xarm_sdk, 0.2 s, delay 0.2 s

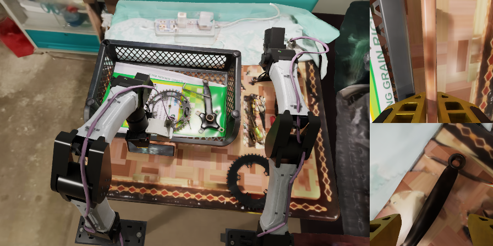R 589 -293 78, 42 -44 -79, -72 -69 0, 66. L 276 154 75, -26 -13 -96, -97 1 26, 9. Camera 27 19 868, 38 1 -92, 8 -100 2
right.set_servo_cartesian([588.8, -292.8, 78.0, 180.0, -37.5, -46.4])
right.set_gripper_position(592)
left.set_servo_cartesian([276.4, 153.7, 75.0, 164.8, -7.3, -88.9])
left.set_gripper_position(79)

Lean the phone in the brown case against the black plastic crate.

right.set_servo_cartesian([587.8, -296.7, 75.5, 179.1, -38.1, -46.8])
right.set_gripper_position(581)
left.set_servo_cartesian([278.7, 153.7, 66.8, 164.0, -7.1, -88.7])
left.set_gripper_position(0)
